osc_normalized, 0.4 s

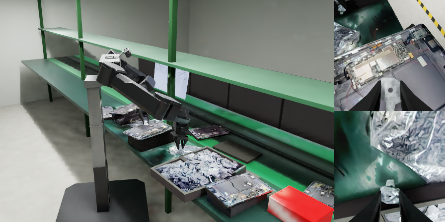R 374 -266 69, 0 0 -100, 97 22 0, 24. L 193 -40 141, 9 -68 -73, -100 -8 -4, 24. Camera 95 -1756 842, 13 93 -34, 99 -13 0

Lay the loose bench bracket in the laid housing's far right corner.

[0.001, 0.008, -0.001, 0.002, 0.004, 0.008, 0.61, 0.001, 0.001, -0.001, 0.000, 0.000, 0.000, 0.60]
